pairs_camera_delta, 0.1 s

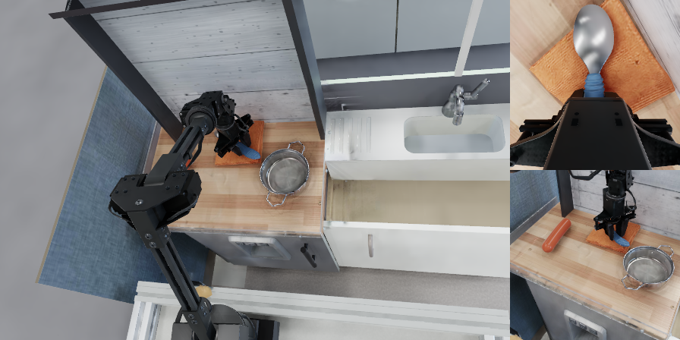R -30 -50 843, 28 42 86, 66 -73 15, 20. Camera 733, -27 -41 -87

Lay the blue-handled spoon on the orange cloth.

position x=+4 y=+0 z=+4 rotation rx=+0.2 ry=-0.3 rz=-0.2 grip=-15
